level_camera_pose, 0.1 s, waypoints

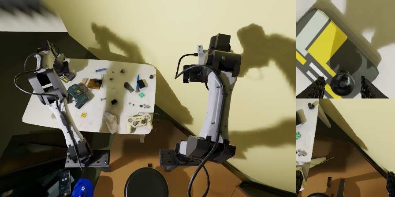R 215 550 417, -4 88 47, 100 3 2, 94. L -497 817 630, -6 97 25, 97 0 24, 42. Camera 862, 2 87 49, 100 -3 0
R554638354496588547600503502094 L376704407494597525597500524042

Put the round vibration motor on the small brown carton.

L377695408492595531597501524042
